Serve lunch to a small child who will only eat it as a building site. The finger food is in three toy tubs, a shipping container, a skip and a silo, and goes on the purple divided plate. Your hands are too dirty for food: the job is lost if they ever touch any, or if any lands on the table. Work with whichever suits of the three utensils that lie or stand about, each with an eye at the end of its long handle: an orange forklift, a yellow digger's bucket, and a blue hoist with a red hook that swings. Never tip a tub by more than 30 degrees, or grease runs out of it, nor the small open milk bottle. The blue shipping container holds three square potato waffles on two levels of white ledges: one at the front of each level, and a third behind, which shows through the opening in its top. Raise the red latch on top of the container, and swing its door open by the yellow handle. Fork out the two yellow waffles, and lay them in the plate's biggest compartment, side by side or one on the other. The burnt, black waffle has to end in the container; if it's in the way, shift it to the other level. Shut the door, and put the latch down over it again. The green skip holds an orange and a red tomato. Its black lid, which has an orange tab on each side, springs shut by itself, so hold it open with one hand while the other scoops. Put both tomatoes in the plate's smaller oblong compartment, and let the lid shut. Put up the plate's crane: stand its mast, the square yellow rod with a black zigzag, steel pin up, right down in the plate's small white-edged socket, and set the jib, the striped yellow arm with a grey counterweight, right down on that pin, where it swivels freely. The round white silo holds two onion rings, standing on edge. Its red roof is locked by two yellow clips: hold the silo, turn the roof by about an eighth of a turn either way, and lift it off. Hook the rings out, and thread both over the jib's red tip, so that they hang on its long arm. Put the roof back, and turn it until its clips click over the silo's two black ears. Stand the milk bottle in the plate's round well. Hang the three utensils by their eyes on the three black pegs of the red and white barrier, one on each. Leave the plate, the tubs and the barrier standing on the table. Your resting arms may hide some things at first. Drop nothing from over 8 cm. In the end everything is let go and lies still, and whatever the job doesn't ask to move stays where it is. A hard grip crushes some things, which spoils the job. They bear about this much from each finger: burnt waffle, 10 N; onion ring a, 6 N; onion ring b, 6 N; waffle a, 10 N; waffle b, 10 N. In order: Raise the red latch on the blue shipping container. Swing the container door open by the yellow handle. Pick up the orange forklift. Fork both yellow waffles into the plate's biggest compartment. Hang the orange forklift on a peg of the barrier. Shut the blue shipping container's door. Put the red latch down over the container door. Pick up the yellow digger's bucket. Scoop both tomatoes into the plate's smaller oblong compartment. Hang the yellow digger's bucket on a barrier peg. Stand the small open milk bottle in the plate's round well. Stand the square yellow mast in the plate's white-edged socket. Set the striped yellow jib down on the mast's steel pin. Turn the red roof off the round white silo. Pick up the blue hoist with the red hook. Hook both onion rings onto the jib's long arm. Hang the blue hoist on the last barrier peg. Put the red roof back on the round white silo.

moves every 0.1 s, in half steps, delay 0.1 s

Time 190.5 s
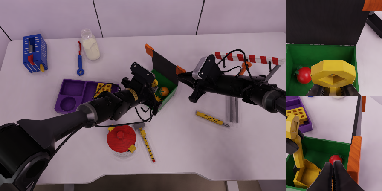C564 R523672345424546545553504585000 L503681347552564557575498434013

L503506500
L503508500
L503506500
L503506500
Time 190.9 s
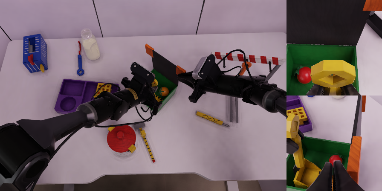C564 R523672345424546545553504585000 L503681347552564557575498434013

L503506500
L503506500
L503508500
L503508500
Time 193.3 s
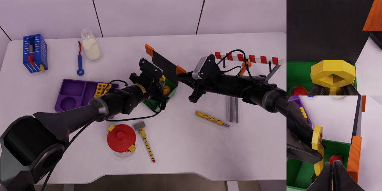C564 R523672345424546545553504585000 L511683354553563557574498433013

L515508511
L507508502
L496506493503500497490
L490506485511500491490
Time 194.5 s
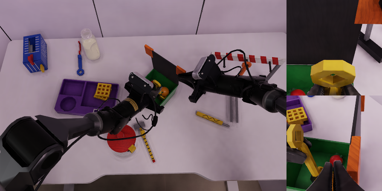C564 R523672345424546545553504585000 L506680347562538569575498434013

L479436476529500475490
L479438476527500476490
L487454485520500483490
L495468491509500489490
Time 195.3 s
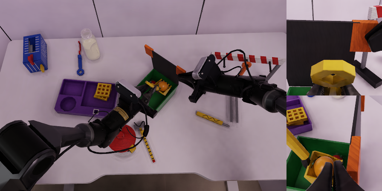C564 R523672345424546545553504585000 L502671344565519574575498434013

L499490498
L499490498
L499490498
L499490498
L499490498
L499490498
L500492500
L500494500
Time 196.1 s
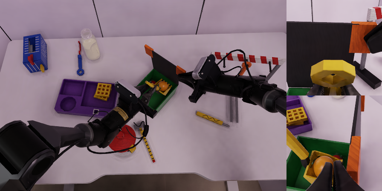C564 R523672345424546545553504585000 L502671343566518573575498434013

hold
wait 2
L479478500498494501490
L457458503494488502490
L433470505491482505490
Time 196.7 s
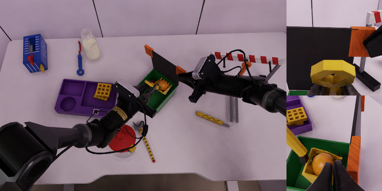C564 R523672345424546545553504585000 L500666343565517574575497434013

L414494509487478506490
L419512507488478508490
L420516506488478508490
L417514506488478508490
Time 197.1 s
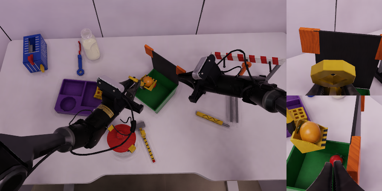C564 R523672345424546545553504585000 L487664344555522581583496444013

L423512506487480506490
L420512506487480506490
L416512504487478506490
L423512503488480505490
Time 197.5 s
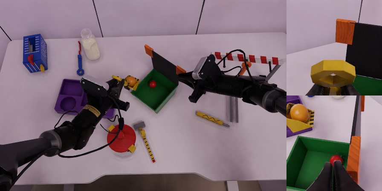C564 R523672345424546545553504585000 L474664345545527585589495454013

L419514505488480505490
L416514504487480506490
L423512503487480506490
L425516502487482506490
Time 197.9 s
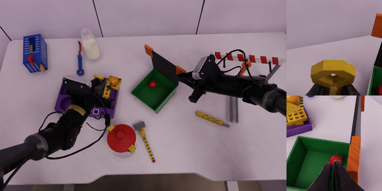C564 R523672345424546545553504585000 L459665347533532589594495467013

L420520503487480506490
L425522502487482506490
L426524501487482506490
L431526500488484505490
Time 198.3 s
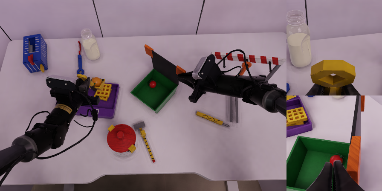C564 R523672345424546545553504585000 L447666348522537590597496478013

L436526500490484504490
L453522498491490502490
L462520499491492502490
L467520499491492502490
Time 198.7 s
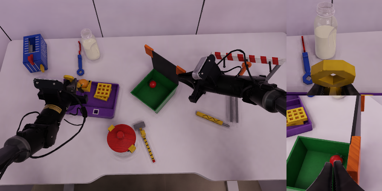C564 R523672345424546545553504585000 L437668348515539591599497485013

L472520498491492502490
L475520498491494502490
L477520499491494502490
L480520499491496502490
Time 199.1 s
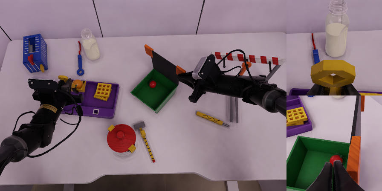C564 R523672345424546545553504585000 L433669348511540591599497490013

L483520499491496502490
L483520499491496502490
L486520499491496502490
L490520498493498501490
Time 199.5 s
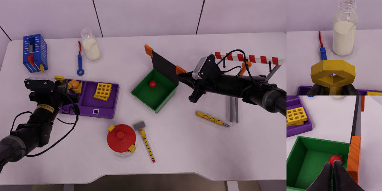C564 R523672345424546545553504585000 L430670348508541591600498492013

L496518498493500501490
L499518498493500501490
L500516497493500501490
L500516497493500501490
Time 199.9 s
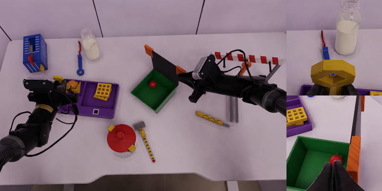C564 R523672345424546545553504585000 L429670348508542590600498492013

L500518497493500501490
L499516498493500501490
L499516498493500501490
L502516499493500501490
L502516499494500500490
L500514500
L499514498
L500514500
L500514500
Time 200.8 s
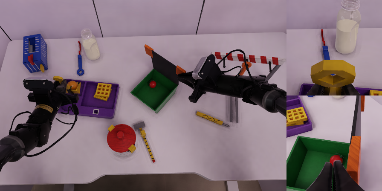C564 R523672345424546545553504585000 L429670348508542590600497492013

L500514500
L500514500
L500514500
L500512500
L500508500
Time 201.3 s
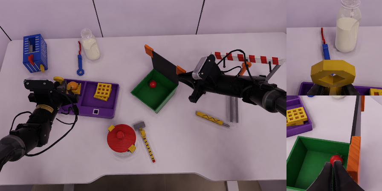C564 R523672345424546545553504585000 L429672348508544590600497493013

L500504500
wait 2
L501508510489500502490
L501512523479500503490
L502516533470502502490
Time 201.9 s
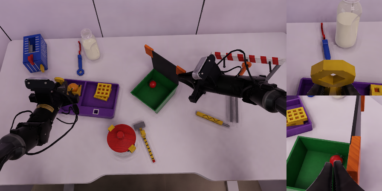C564 R523672345424546545553504585000 L429674350508551586600498493013

L501516534467500502490
L502518533464500502490
L502518533463502503490
L504514531464502502490
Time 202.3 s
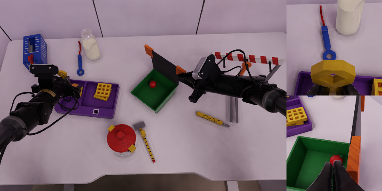C564 R523672345424546545553504585000 L430677356507565576600498492013

L502512530466502503490
L501512528467500502490
L501512528467500502490
L501514526466502503490
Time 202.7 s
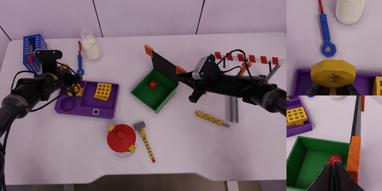C564 R523672345424546545553504585000 L430678362507577563600497492013

L503518521466502503490
L502522517466502503490
L502526517466502503490
L500528516466502503490
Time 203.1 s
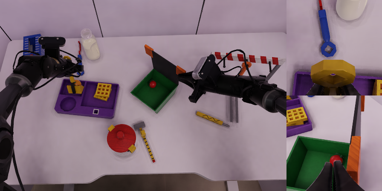C564 R523672345424546545553504585000 L431678367506586550600497492013

L502532514464504505490
L501530504473502502490
L500528497483502502490
L499528490489502502490
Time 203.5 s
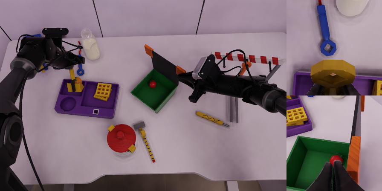C564 R523672345424546545553504585000 L431679371506592540600497492013

L499528490490502501490
L499528490490502501490
L501526489491502502490
L498516480491502502490
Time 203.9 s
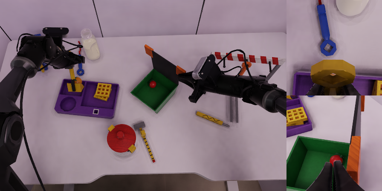C564 R523672345424546545553504585000 L431679371506592539600497492013

L496508471491502502490
L495490461498502501490
L496474453506500500490
L496452453517500498490
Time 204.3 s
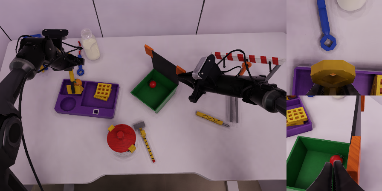C564 R523672345424546545553504585000 L431679366506592538600497492013

L495432464528500499490
L497444481524500500490
L498466494516500500490
L500486500507500499490
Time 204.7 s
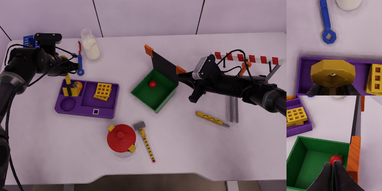C564 R523672345424546545553504585000 L430671361506588548600498492013

L500492500
L500490500
L500490500
L500490500
L500490500
L500490500
L502492499
L503490500
L501492502
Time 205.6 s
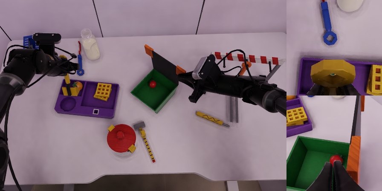C564 R523672345424546545553504585000 L430671361506588548600498493013

L501494502
L501492502
L501492502
L501492502
L501492502
L501492502
L501492502
L501492502
L501494502
L501496502
hold
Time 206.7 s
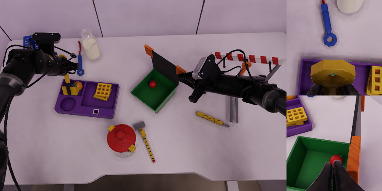C564 R523672345424546545553504585000 L430670362506587549600498493013

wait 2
L531498496504508499490
L562498491509514498490
L557498492507514496490
L567498492509516495490
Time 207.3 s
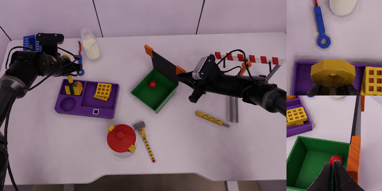C564 R523672345424546545553504585000 L435670361509585551599497488013

L576496492510518496490
L568496493510516496490
L573496492510518496490
L577496491510518496490
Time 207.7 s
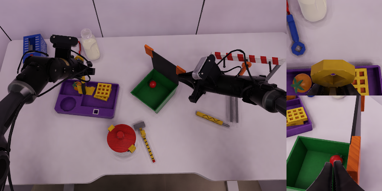C564 R523672345424546545553504585000 L446669360515582555598496479013

L569496490509516495490
L574496491509518495490
L579496490512518495490
L570496492510516496490
